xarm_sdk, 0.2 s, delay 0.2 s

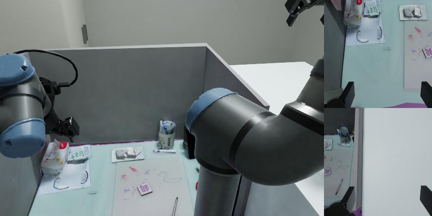R 370 -494 725, 48 -2 -88, -1 -100 2, 87. L 377 188 411, 45 0 -89, 2 -100 1, 88. Camera -263 -37 869, 86 -11 -50, -13 -99 0
right.set_servo_cartesian([369.6, -493.7, 725.2, 178.8, -28.9, 0.0])
right.set_gripper_position(849)
left.set_servo_cartesian([377.3, 187.8, 410.6, 179.2, -26.9, 1.3])
left.set_gripper_position(850)

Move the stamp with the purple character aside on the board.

left.set_servo_cartesian([390.9, 165.6, 382.6, 178.7, -24.2, 3.5])
